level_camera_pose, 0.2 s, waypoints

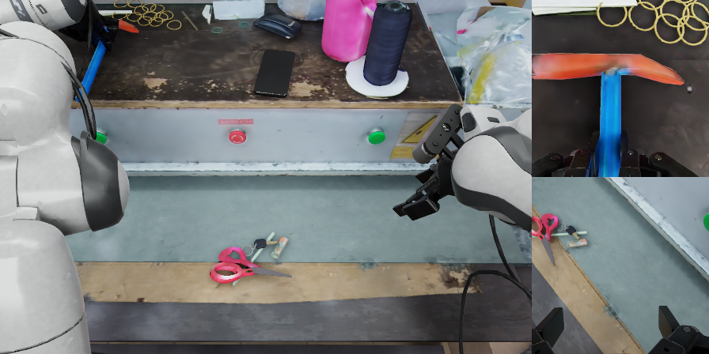R 267 641 432, -36 89 28, 62 0 78, 88. L -392 601 839, 2 92 38, 100 -2 -1, 21. Camera 933, 0 80 59, 100 0 0
R567660358464589528562500578088 L402650460502592538600498499021

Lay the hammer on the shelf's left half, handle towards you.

L401651461501592540600499500000
